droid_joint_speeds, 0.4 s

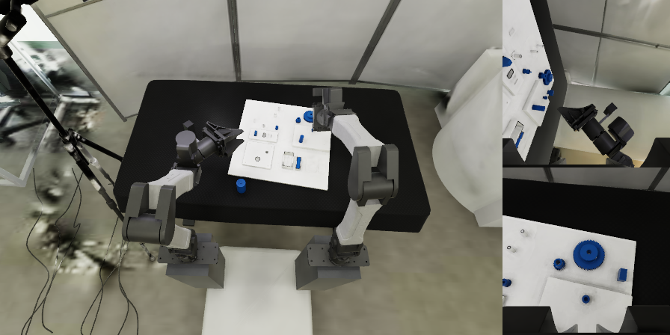R joints 5 105 77 -21 1 2, 459 -211 96, 66 4 -75, 5 -100 0, 20. L joints -5 82 30 44 40 -91, 340 78 202, 70 -71 -10, 15 0 99, 44. Camera -175 28 955, 47 2 -88, 2 -100 -1

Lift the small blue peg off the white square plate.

[0.00, 0.00, -0.02, 0.03, -0.01, -0.02, 0.72, 0.00, 0.00, 0.00, 0.00, 0.00, 0.00, 0.40]
